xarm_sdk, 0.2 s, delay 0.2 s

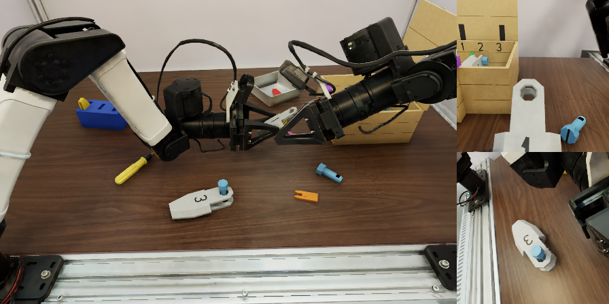R 176 -79 141, -4 88 -48, 85 -23 -48, 35. L 280 -74 93, 0 -100 -1, -100 0 0, 43. Camera -215 10 454, 75 1 -66, -1 -100 -3
right.set_servo_cartesian([175.7, -79.2, 140.6, -135.1, -47.1, 38.8])
right.set_gripper_position(338)
left.set_servo_cartesian([280.2, -73.5, 92.9, -174.9, -89.3, -95.0])
left.set_gripper_position(415)

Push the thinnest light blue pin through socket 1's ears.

right.set_servo_cartesian([160.3, -33.7, 95.9, -173.4, -65.9, 82.0])
right.set_gripper_position(342)
left.set_gripper_position(0)
